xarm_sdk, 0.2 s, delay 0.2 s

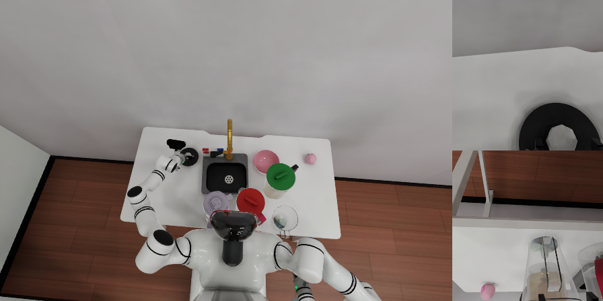R 29 -274 167, 82 8 -56, -9 100 0, 51. L 520 278 65, 50 -6 -86, -13 -99 -1, 61. Camera -23 16 1345, 42 2 -91, 5 -100 0
right.set_servo_cartesian([28.8, -273.5, 167.1, -179.9, 55.7, -174.5])
right.set_gripper_position(698)
left.set_servo_cartesian([519.8, 277.8, 65.1, -179.6, -30.1, -8.0])
left.set_gripper_position(840)

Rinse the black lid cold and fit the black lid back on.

right.set_servo_cartesian([28.8, -273.4, 167.1, -179.8, 55.7, -174.4])
right.set_gripper_position(715)
left.set_servo_cartesian([527.4, 277.0, 50.1, -179.6, -30.0, -7.7])
left.set_gripper_position(847)
